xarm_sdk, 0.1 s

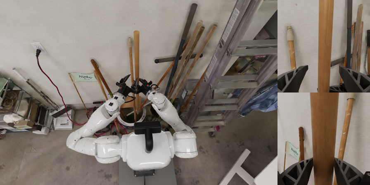R 501 31 1037, 81 58 -12, 58 -81 0, 31. L 452 59 1146, 85 -53 -1, -53 -85 1, 55. Camera -143 42 2003, 49 -2 -87, -6 -100 -1
right.set_servo_cartesian([501.1, 31.1, 1036.6, 179.0, -83.2, 36.5])
right.set_gripper_position(334)
left.set_servo_cartesian([451.5, 59.4, 1146.5, 132.3, -89.5, 15.4])
left.set_gripper_position(590)

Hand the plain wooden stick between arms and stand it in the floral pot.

right.set_servo_cartesian([501.1, 32.0, 1040.7, 179.1, -83.8, 36.5])
right.set_gripper_position(0)
left.set_servo_cartesian([451.3, 58.9, 1146.8, 129.7, -89.5, 18.1])
left.set_gripper_position(596)
